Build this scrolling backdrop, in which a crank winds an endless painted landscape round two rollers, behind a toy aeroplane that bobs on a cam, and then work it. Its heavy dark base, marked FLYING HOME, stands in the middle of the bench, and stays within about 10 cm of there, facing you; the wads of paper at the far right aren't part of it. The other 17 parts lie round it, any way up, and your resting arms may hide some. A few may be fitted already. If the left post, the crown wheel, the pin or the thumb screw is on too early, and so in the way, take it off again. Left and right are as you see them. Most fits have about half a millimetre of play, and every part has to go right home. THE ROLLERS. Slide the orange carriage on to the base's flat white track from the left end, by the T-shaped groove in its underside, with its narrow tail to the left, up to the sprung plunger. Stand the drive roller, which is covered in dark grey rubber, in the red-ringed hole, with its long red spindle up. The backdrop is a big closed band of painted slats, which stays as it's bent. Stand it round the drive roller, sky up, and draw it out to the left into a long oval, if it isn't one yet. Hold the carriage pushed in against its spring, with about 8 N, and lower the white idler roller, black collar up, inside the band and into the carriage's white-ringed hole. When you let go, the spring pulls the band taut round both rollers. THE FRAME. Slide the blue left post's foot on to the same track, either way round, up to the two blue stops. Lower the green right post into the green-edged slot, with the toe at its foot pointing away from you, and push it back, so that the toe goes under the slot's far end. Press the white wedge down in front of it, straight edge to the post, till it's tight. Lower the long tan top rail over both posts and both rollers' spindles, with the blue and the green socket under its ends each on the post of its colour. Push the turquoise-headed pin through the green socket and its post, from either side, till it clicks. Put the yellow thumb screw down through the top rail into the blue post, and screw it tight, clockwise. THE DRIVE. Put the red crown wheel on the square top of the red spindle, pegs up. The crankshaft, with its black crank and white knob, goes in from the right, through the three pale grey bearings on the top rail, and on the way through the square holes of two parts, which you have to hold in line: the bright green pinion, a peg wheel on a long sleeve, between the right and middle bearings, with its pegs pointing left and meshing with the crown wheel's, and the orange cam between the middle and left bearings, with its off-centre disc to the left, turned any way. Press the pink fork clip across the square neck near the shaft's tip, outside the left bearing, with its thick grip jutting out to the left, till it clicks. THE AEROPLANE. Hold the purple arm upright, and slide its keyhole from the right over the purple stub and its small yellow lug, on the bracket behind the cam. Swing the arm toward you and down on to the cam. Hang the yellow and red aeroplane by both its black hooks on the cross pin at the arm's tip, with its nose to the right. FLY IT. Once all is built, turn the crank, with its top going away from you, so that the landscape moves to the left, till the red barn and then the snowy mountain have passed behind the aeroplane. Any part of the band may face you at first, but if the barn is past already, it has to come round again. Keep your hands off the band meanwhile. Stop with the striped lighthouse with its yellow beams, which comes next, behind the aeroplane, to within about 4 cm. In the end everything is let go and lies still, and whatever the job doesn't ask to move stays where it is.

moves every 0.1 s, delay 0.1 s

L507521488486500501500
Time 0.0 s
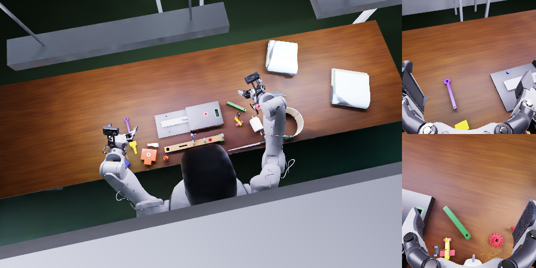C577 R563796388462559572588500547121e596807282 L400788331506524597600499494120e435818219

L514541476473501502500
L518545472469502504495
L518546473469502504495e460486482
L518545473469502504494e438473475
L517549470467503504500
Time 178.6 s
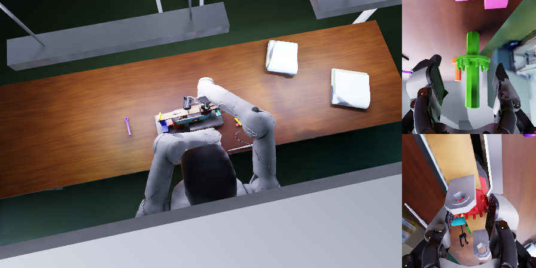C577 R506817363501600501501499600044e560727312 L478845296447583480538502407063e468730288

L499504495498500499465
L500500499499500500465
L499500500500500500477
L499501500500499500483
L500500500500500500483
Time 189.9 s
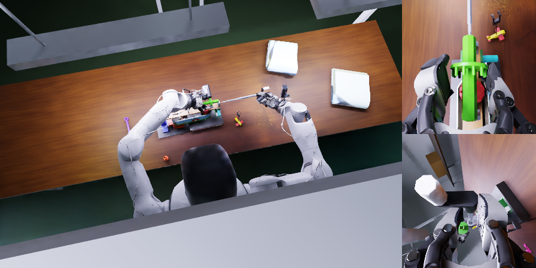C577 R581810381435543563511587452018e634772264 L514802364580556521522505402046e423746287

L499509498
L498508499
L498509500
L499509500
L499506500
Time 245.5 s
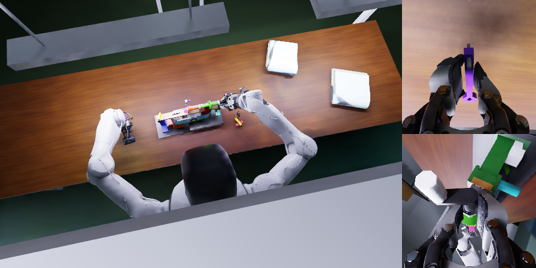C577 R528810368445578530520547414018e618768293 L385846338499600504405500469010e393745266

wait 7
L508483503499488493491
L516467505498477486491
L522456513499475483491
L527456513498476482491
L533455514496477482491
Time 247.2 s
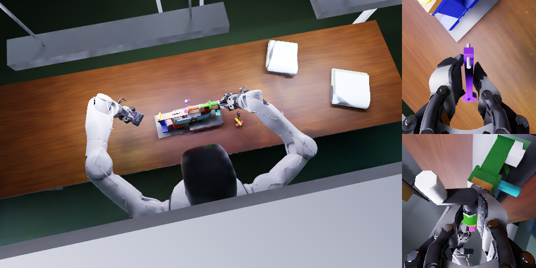C577 R528810368445578530520547414018e618768293 L413812345550587504458528413010e395739267

L548459517494486482491
L548461518495488483491
L548465516494489484491
L548467515493489485491
L550468516492490484491e533468516
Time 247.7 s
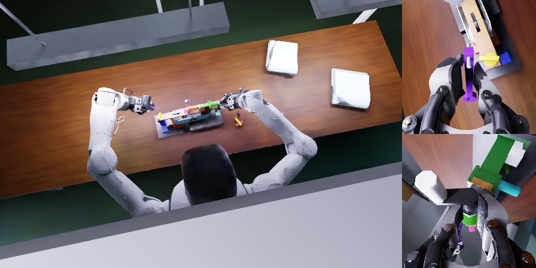C577 R528810368445578530520547414018e618768293 L439791354575565511491526404009e402731272

L551471516492491484491e536474517
L551478516493492485491
L552481516493492484491
L556486516493493481491
L557492516493494480491
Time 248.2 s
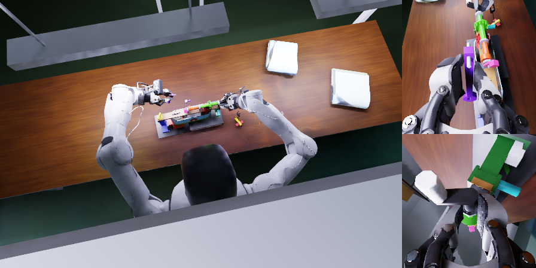C577 R528810368445578530520547414018e618768293 L466776363591538519515512402009e417723280

L553510513494497480491
L550524511496501480491
L537529508497501488491
L527528505499500497491
L514516502
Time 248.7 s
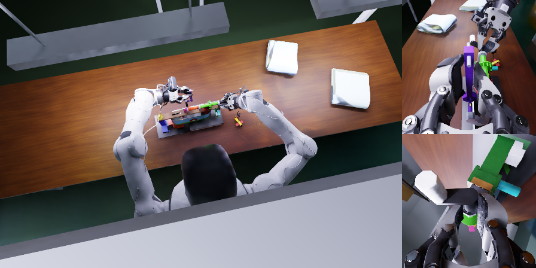C577 R528810368445578530520547414018e618768293 L488781369597512520520500402010e426737288

L506504500
L501498501
L501498501
L501498501
L501498501
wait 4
L496501499
L493501498
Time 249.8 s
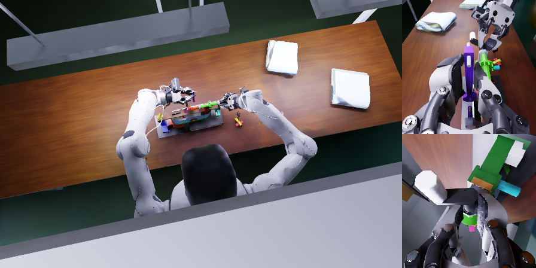C577 R528810368445578530520547414018e618768293 L491786370597513520520500402009e428739289

L493501499
L494501498
L493501498499501499491
L493501498
L493502499
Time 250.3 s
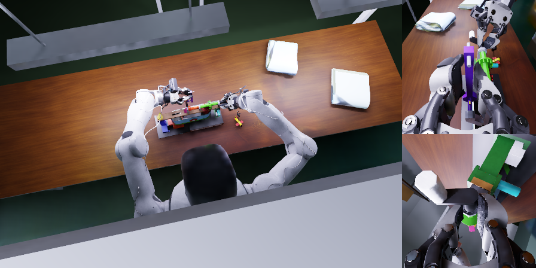C577 R528810368445578530520547414018e618768293 L488785369597512519520500402009e427739288

L493501498
L495501499
L497501499
L498501499
L499501499
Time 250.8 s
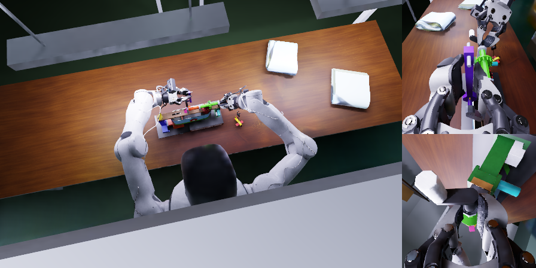C577 R528810368445578530520547414018e618768293 L487785369597512519520500402009e426740288

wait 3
L496501499
L494501498
L495501499
L495501499
L494501498
L495501499
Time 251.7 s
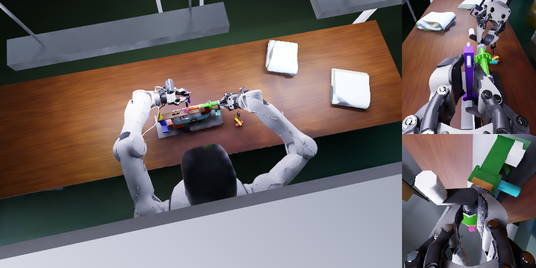C577 R528810368445578530520547414018e618768293 L484785368597512519520500402009e425740288

L497501500
hold
hold
hold
L501502493510500503491
L503503487521500505491
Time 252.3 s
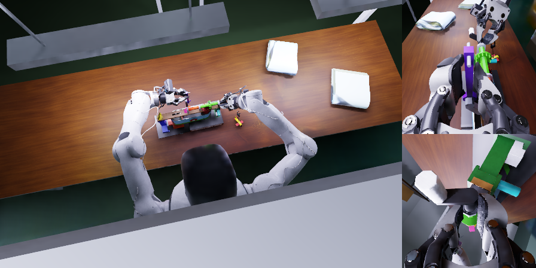C577 R528810368445578530520547414018e618768293 L484785368597511520520503402009e424739287

L503504484523500506491
L503505484522500506491
L502507485522500506490e482491490
L502508486522500506491e482495490
L502509487522499505491
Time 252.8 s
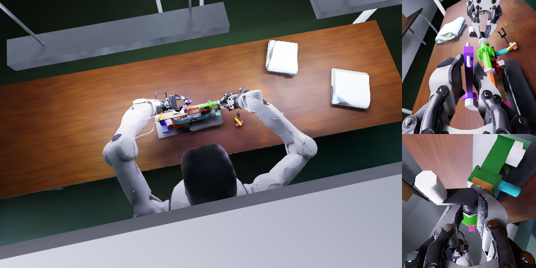C577 R528810368445578530520547414018e618768293 L486788360596511524516546413010e417732283

L502510488522499506491
L501512489522499506491
L501512490522499506491
L501513491522499505491
L500514492522499505491e491509497
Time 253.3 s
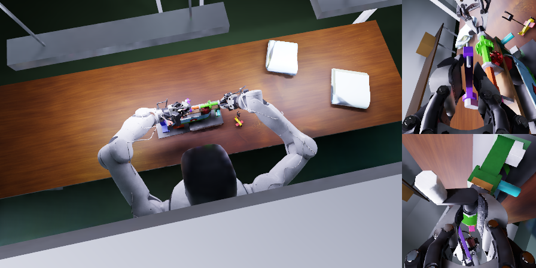C577 R528810368445578530520547414018e618768293 L487793353595510529510580441009e413731281

L500515494522499505491e492512498
L500514496522499504491
L500516497522499505491
L500517498523499505491
L500510500513499503491
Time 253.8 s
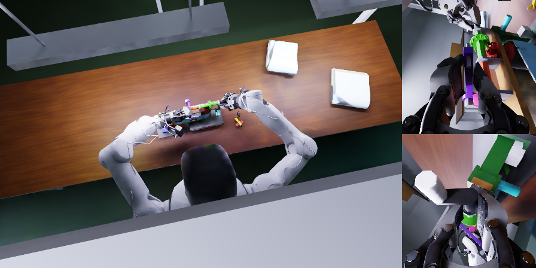C577 R528810368445578530520547414018e618768293 L488801350594505532501598480009e412735281

L499503502e496504498
L499501502e494503497
L499500502
L499500502
L498500502
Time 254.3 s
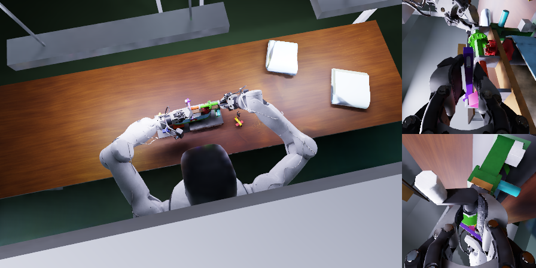C577 R528810368445578530520547414018e618768293 L488803349594505533499599487009e412737281

L499500502
L499500502
L499500502
L499500502
L499500502
L499500502
L499500502
R499500499499500501519 L499500502499499500521
R499500499499500501519 L499500502499499500521
R501501501500500500513 L499501501500500500515
R504498505
R503498504
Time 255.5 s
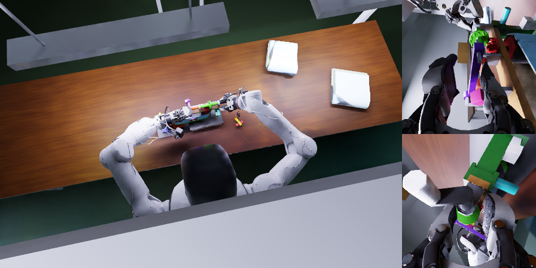C577 R527810367444578528521546414035e618768293 L487802351594504534500599487028e412737281

R502498503 L501501498
R501498502 L501501498
R507490498 L489500494
R513482495 L477499490
R517477494 L470497490
R517477493 L471492491e473499479
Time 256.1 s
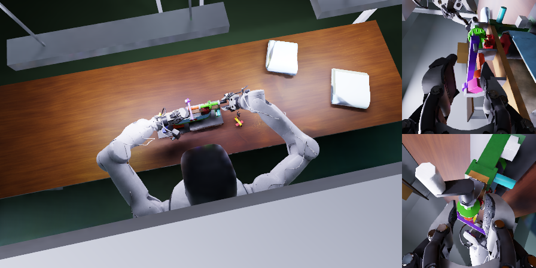C577 R530806366444578528520546413035e620766292 L481803348594505533500599486028e408737279

R516487491506495489500e507483496 L471488492e471499477
R515497489510490478500e503476502 L471485494
R512505487511487475500 L485490496
R512509488512487475500 L496494500
R513513487511487475500 L501497500e494503495
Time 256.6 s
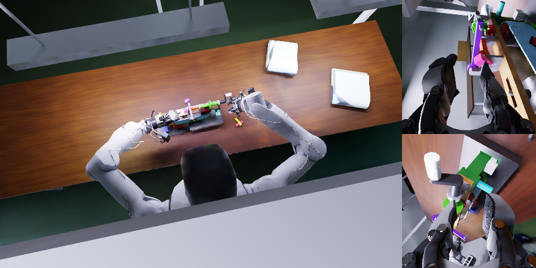C577 R538804361464587533545547424035e622755291 L470799344594505534500599486028e399737271

R513515487511487474500 L500497501e493505494
R512518486511487474500 L500496502
R511520486511487475500 L500497502
R511523485510487475500
R511525484510487474500
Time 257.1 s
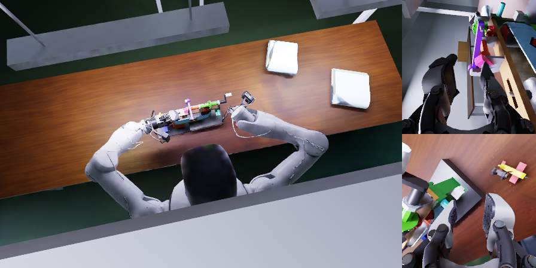C577 R546813355497588547579532447035e618743294 L470799344594505533500599487028e397738269

R510528484510486474500
R509531483509486475500e470488523 Le494506494
R510536483508487475500e461489527 Le493506494
R511534486509487474500
R508533487507489479500
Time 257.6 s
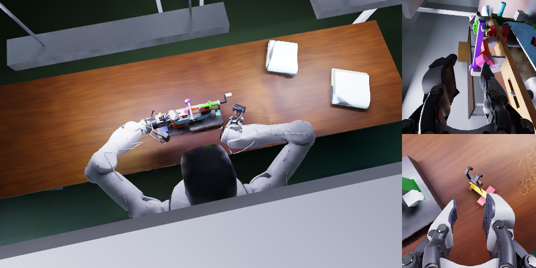C577 R552827349522572566595500470035e605739304 L470799344594504533500599487028e396739268

R506533487504492484500
R504519493502496492500e470500513
R501508495500498497500e482492506
R500498501
hold
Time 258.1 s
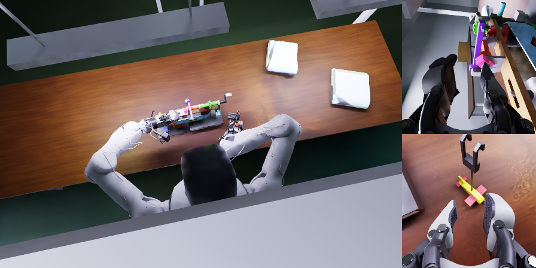C577 R554837346527563573596484478035e592741311 L470799344594505533500599487028e396739268

hold
hold
R504509510
R508516521
R511518522e490498503
R510516518e484493504
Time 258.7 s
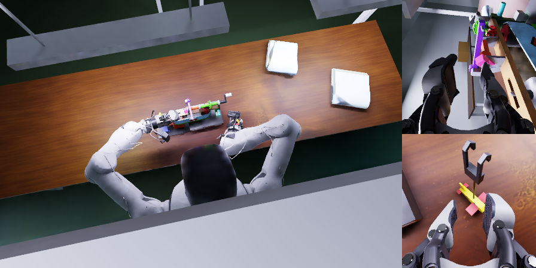C577 R556841351527563573596484478035e591743312 L470799344594505533500599487028e396739268

R506511518
R506511516
R504508508500501500465e491498502
R502503501500501500465e492495502
R500499501500499500478
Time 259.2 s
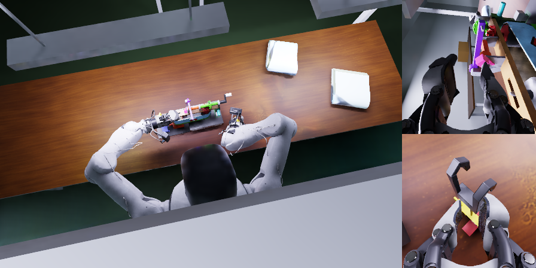C577 R559846357528563573596484478012e586742313 L470799344594505533500599487028e396739268

hold
hold
hold
R500492500
R500483499
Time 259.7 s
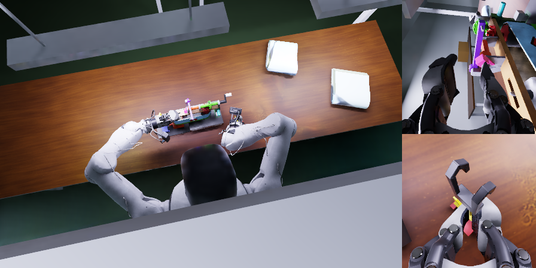C577 R558846357527563573596484478002e586740313 L470799344594505533500599487028e396739268

R500478501e496476496
R500477501e493473495
R499484502
R499494501
hold
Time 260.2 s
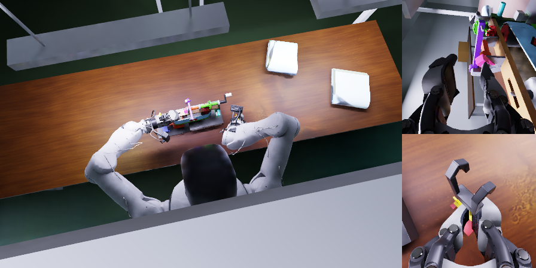C577 R559837357527563573596484478002e585731311 L470799344594505533500599487028e396739268

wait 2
R486480490500495501499
R473461480501491501499
R458457478502482503499
R450464478502476505499e492463484
R447473477502473505499e488468486
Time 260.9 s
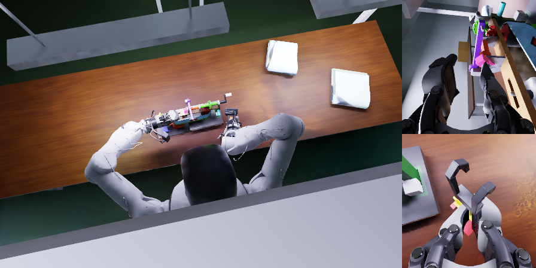C577 R546825349511563577599487497002e585722307 L470799344594505533500599487028e396739268

R445478479504470504499
R446486480502470505499
R446491482502470505499
R446495486503470504499
R446499487502470504499
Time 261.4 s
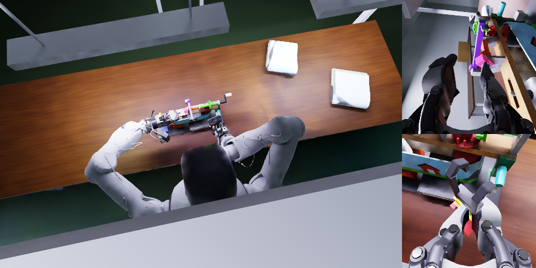C577 R516816339461558572587496550002e580712303 L470799344594505533500599487028e396739268

R446504493503471504499e483506507
R445508497503472504499e482514512
R455516504501480503499
R464519512501487502499
R479512508501494501499
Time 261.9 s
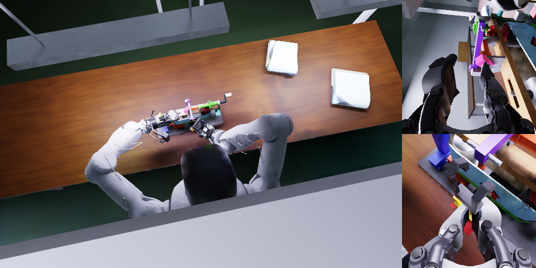C577 R489820336429552547555499584002e571715306 L470799344594505533500599487028e396739268

R493504502
hold
hold
hold
R497500505
R497500509501499500499
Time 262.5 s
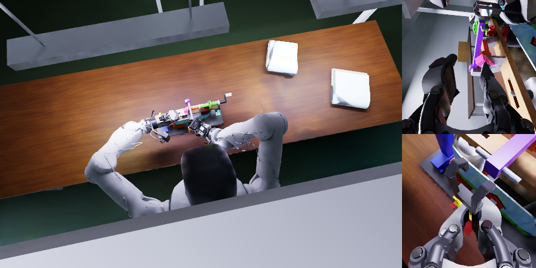C577 R486822338427551545552499585002e567718308 L470799344594505533500599487028e396739268

R498500507
R499501506
R499501507
R500501506
R500501506
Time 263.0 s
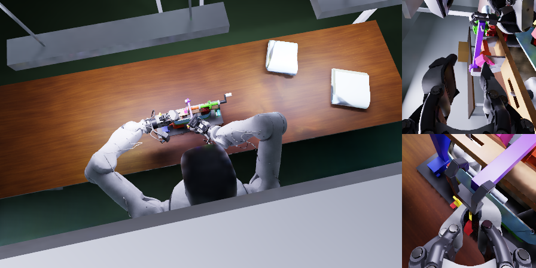C577 R484822341426551545551499586002e567719308 L470799344594505533500599487028e396739268

R499501507
R499501506
R500501503
hold
hold
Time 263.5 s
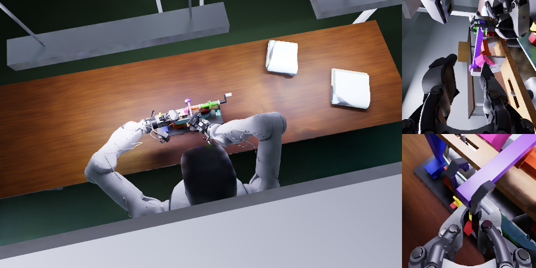C577 R484822344426551545551498586002e566719308 L470799344594505533500599487028e396739268

hold
R501503500
R501505500
R501506500
R500506500
R500503500
hold
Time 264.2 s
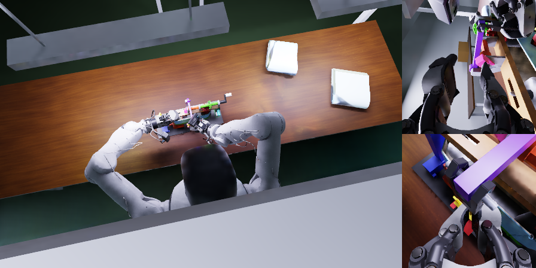C577 R484824343427551545551499586002e566721309 L470799344594505533500599487028e396739268

hold
hold
R500500501500501500523
R500500501500501500523
R500500500500500500516
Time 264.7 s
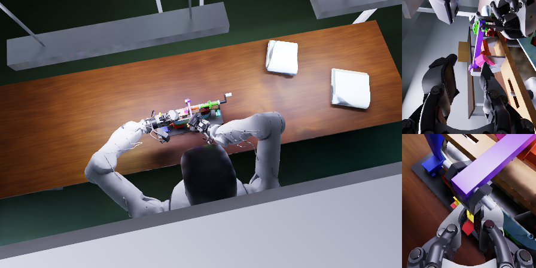C577 R484824344427551545552498586015e566721309 L470799344594505533500599487028e396739268

hold
hold
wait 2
R510493493
R520486487
R526482487
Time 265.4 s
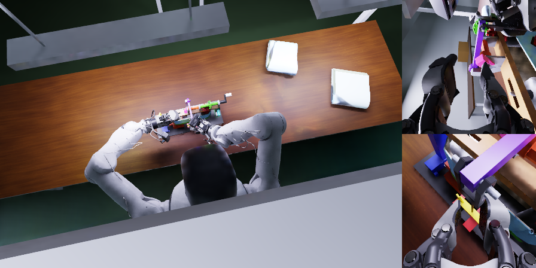C577 R486823341427551545551499586024e568719308 L470799344594505533500599487028e396739268

R526481488
R527468501492505506505
R528454514484508513505e562481473
R531453526483511517508e569493472
R533460527481513519505
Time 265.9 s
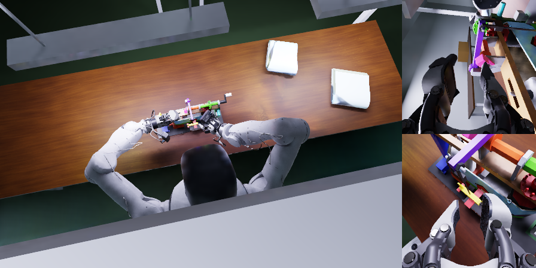C577 R499808340423550541555519581029e586710299 L470799344594505533500599487028e396739268

R535470527480513519505
R534474527481512519500
R535481526480512518507
R534484526479512518506e537522484
R534489526479511518506e534526487
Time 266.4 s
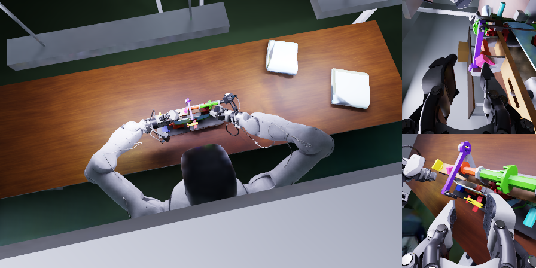C577 R515795351417539540555565552039e609714289 L470799344594505533500599487028e396739268

R534491525480511519500
R534497525480512518500
R534502524479512518500
R534508523479511518500
R534511523479511518500
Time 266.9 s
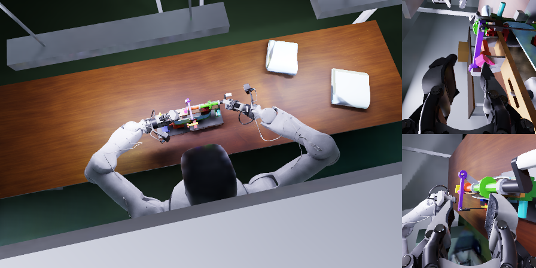C577 R531792363414527544535593511043e621726285 L470799344594505533500599487028e396739268

R530517520481510516500e512531500
R526522518484508514500e508529502
R521524514487507511500
R518526511489506508500
R509516504494502504500
